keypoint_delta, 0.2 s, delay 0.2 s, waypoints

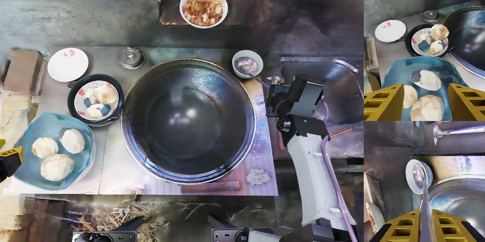R 308 599 313, 13 66 74, -1 74 -67, 8. L -413 515 109, 29 58 76, 93 0 -36, 44. Camera 789, 2 94 33, 100 -2 0

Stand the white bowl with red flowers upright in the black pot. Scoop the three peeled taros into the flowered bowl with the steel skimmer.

R501499500500502498500491509 L500500500504500498496500502
